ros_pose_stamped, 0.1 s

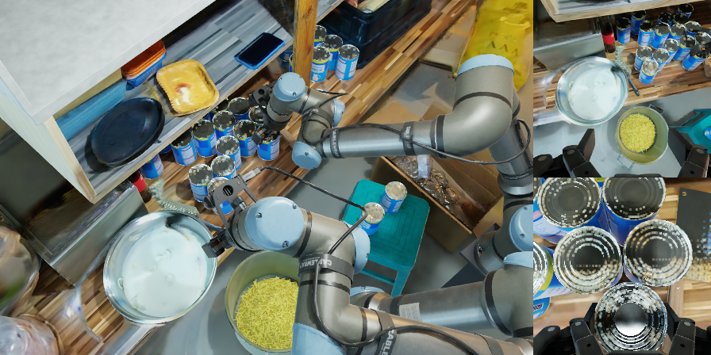R 714 21 92, 29 3 -96, 12 -99 0, 75. L 375 364 412, 47 0 -88, 1 -100 0, 88. Camera 26 530 1263, 41 -30 -86, -60 -80 0
right_pose: {position: {x: 0.7141, y: 0.0206, z: 0.0922}, orientation: {x: -0.987, y: -0.059, z: -0.146, w: 0.007}}
right_gripper: {position: 0.0751}
left_pose: {position: {x: 0.3749, y: 0.3638, z: 0.4119}, orientation: {x: 0.970, y: 0.005, z: 0.242, w: 0.000}}
left_gripper: {position: 0.0876}

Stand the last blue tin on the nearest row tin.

right_pose: {position: {x: 0.7107, y: 0.0170, z: 0.0995}, orientation: {x: -0.988, y: -0.058, z: -0.146, w: 0.007}}
right_gripper: {position: 0.0353}
